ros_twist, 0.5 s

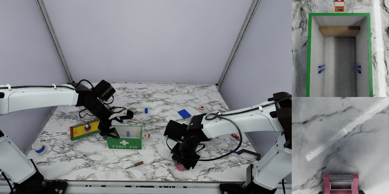R 104 -157 16, -11 10 -99, -63 -77 0, 32. L 227 117 112, -1 -50 -86, -100 2 0, 87. Camera -175 -1 643, 76 0 -65, 1 -100 1

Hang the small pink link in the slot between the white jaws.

right_twist: {linear: {x: 0.001, y: -0.001, z: 0.021}, angular: {x: 0.00, y: 0.00, z: 0.00}}
right_gripper: {position: 0.000}
left_twist: {linear: {x: 0.000, y: 0.002, z: 0.019}, angular: {x: -0.07, y: 0.00, z: 0.00}}
left_gripper: {position: 0.093}
